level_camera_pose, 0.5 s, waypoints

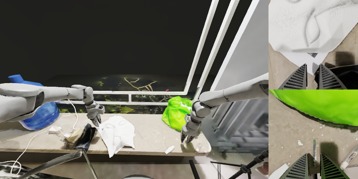R 384 695 409, 0 100 0, 98 0 -18, 29. L -308 660 542, 7 100 3, -18 4 -98, 30. Base. Camera 732, 0 50 86, 100 0 0
R596674352500600500598500482029 L423665385507600503482504402030 B500500500

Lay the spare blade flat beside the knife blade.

R596675353500600501598500481030
